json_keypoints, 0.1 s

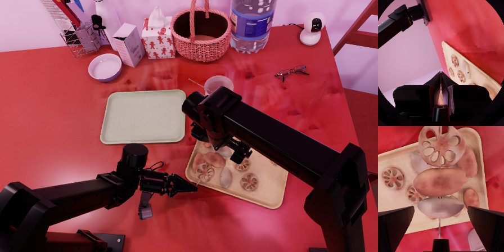R 297 -17 119, 11 -8 -99, 54 84 0, 78. L 184 57 96, -5 -95 -31, 31 28 -91, 1. Camera 2 -4 778, 48 11 -87, 7 -99 -9
{"right": {"points": [283.2, -8.4, 237.7, 270.3, -58.9, 118.9, 323.2, 24.0, 118.7]}, "left": {"points": [190.3, 171.4, 133.3, 187.1, 60.4, 86.7, 180.5, 54.5, 106.1]}}

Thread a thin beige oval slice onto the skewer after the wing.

{"right": {"points": [282.7, -8.7, 238.2, 269.2, -59.7, 119.6, 322.2, 23.8, 118.9]}, "left": {"points": [190.3, 171.4, 133.3, 187.0, 60.2, 87.2, 180.8, 54.6, 105.4]}}
